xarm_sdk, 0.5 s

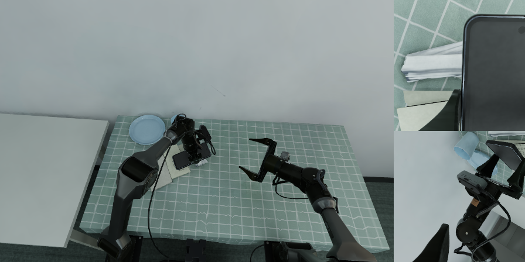R 292 -142 264, 56 72 -41, -78 31 -54, 99. L 376 53 89, -3 -19 -98, -93 -35 10, 78. Camera -86 45 964, 56 0 -83, 4 -100 3
right.set_servo_cartesian([292.4, -141.8, 263.9, -127.2, 47.6, -67.4])
right.set_gripper_position(839)
left.set_servo_cartesian([375.9, 53.1, 89.3, 174.3, -9.3, -68.3])
left.set_gripper_position(666)

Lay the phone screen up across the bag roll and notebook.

right.set_gripper_position(847)
left.set_servo_cartesian([405.6, 81.0, 44.6, 179.4, 0.6, -63.0])
left.set_gripper_position(577)
